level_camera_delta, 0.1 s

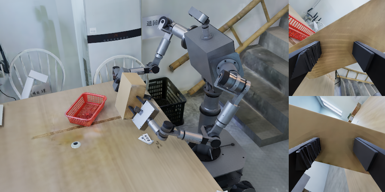R -118 1036 1591, 26 -7 -96, -45 88 -18, 67. L -52 1034 1442, -49 -9 87, 58 -78 25, 65. Camera 1259, 0 56 83, 100 0 0

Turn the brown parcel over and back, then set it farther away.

R500503499514500468501 L499503501513500467499
